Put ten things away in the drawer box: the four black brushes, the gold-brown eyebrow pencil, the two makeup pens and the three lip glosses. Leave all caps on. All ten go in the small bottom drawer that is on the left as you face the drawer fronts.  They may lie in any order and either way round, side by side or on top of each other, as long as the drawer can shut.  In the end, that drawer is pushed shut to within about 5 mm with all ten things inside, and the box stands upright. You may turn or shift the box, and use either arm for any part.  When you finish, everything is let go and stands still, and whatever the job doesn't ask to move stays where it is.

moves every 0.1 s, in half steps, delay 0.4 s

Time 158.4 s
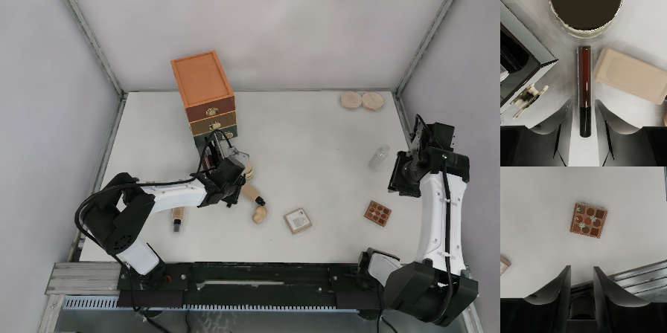C560 R594693339514591540594501465023 L481735358522582553592500461023

L507502508
L504502505497500501477
L503502504497500501477
L501502503498498504486
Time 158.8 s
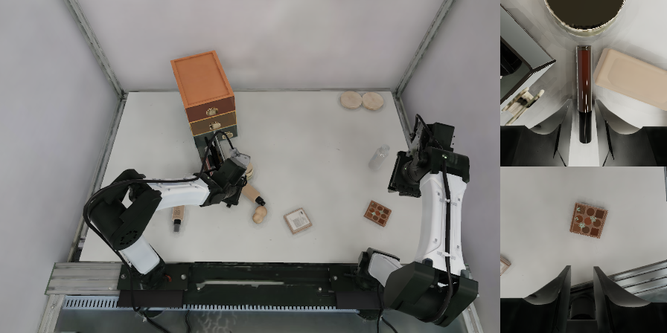C560 R594693339514591540594501465023 L482736359522582552592500461023

L501502503498498504487
L501502503498498504487
L501502503498498504487
L475502487495498506490
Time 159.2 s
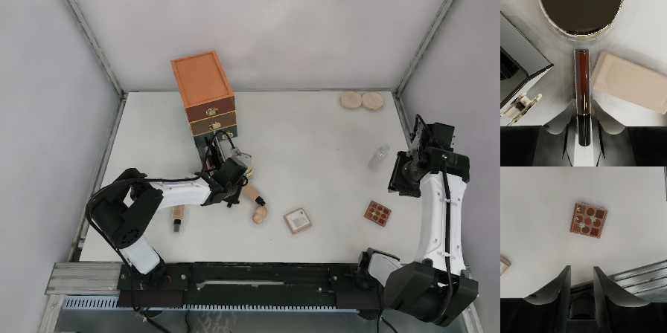C560 R594693339514591540594501465023 L483736359522582552592500461014

L451502472493496510490
L427480437490492515490
L404458404489486521490
L408428404495466527490
L425406420503448529490
L430404448504432531490
L431398477507422531490
L427394523508412527490
